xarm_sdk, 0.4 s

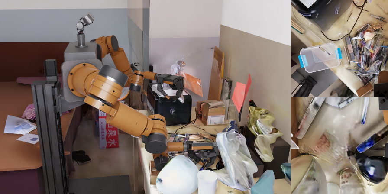R 590 -296 31, 9 -23 -97, -82 54 -20, 11, tips -98 -83 140, -88 -101 140, -55 -104 133, -37 -90 43, -19 -109 34. L 468 87 302, -10 -31 -95, 99 -2 -10, 32, tips -98 79 145, -92 110 149, -66 125 146, -37 90 42, -18 109 36. Camera 32 -1706 984, 13 93 -34, 99 -14 0
right.set_servo_cartesian([590.3, -295.7, 31.1, -168.1, -8.0, -125.1])
right.set_gripper_position(64)
right.move_thumb(-97.5, -82.6, 139.6)
right.move_index(-87.6, -101.1, 139.9)
right.move_middle(-54.8, -104.2, 133.0)
right.move_ring(-37.1, -90.2, 42.8)
right.move_little(-19.0, -108.9, 34.1)
left.set_servo_cartesian([468.4, 87.3, 302.5, -173.9, 18.0, 90.7])
left.set_gripper_position(178)
left.move_thumb(-97.8, 78.6, 144.6)
left.move_index(-91.9, 110.2, 148.7)
left.move_middle(-66.3, 124.8, 145.7)
left.move_ring(-36.9, 90.4, 42.4)
left.move_little(-17.9, 108.9, 36.0)

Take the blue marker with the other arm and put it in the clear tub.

right.set_servo_cartesian([585.2, -293.2, 44.1, -168.1, -7.9, -125.2])
right.set_gripper_position(58)
right.move_thumb(-97.4, -82.3, 140.0)
right.move_index(-87.3, -101.1, 140.7)
right.move_middle(-55.0, -104.6, 133.2)
right.move_ring(-37.2, -90.3, 43.0)
right.move_little(-19.2, -109.2, 33.8)
left.set_servo_cartesian([468.4, 87.1, 302.4, -173.9, 18.0, 90.6])
left.set_gripper_position(172)
left.move_thumb(-97.6, 78.7, 144.5)
left.move_index(-92.5, 111.1, 149.1)
left.move_middle(-66.6, 125.2, 146.0)
left.move_ring(-37.2, 90.7, 42.3)
left.move_little(-18.2, 109.2, 35.6)
